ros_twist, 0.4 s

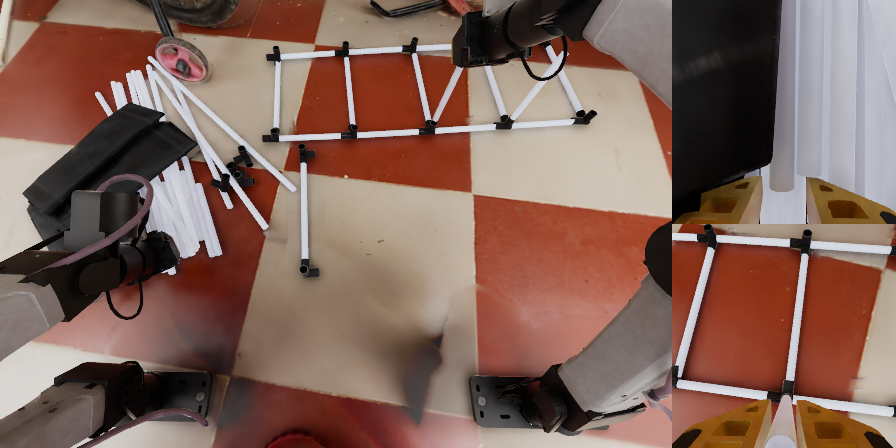R 535 -209 206, 64 15 -76, 19 -98 -3, 11. L 235 341 27, 39 23 -89, 46 -89 -3, 21. Camera 71 -4 558, 39 2 -92, 1 -100 -2

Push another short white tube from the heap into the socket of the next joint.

right_twist: {linear: {x: 0.001, y: -0.003, z: 0.000}, angular: {x: 0.00, y: 0.00, z: 0.00}}
right_gripper: {position: 0.000}
left_twist: {linear: {x: 0.012, y: 0.006, z: -0.001}, angular: {x: 0.01, y: -0.01, z: 0.00}}
left_gripper: {position: 0.018}
